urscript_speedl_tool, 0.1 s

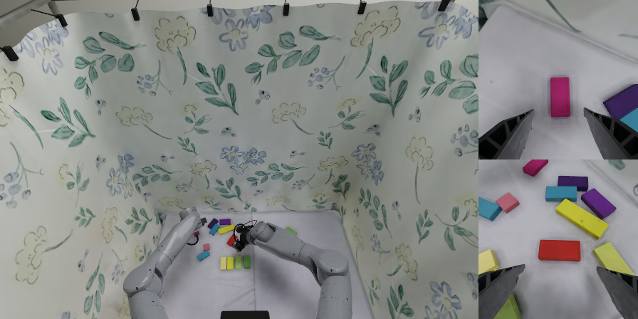R -46 1199 551, -48 82 31, 54 0 84, 78. L -276 1192 607, -16 94 31, 89 0 46, 55. Camera 1254, -2 73 68, 100 3 0

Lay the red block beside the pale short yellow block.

speedl(in_tool([0.016, 0.009, 0.077, 0.00, 0.00, 0.00]), a=5) # right
rq_move(0) # right
speedl(in_tool([0.000, 0.000, 0.000, 0.00, 0.00, 0.00]), a=5) # left
rq_move(78) # left
